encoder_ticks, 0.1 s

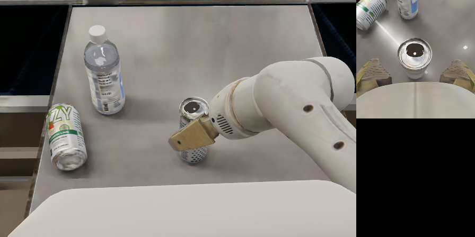R joints -14 5 39 83 12 55 -23, 524 -46 103, 48 47 -74, 71 -71 0, 121. Camera -5 12 756, 64 -3 -77, -4 -100 0
1885,2104,2493,2996,2185,2675,1786,121

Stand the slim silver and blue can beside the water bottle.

1894,2113,2498,3006,2174,2659,1794,120
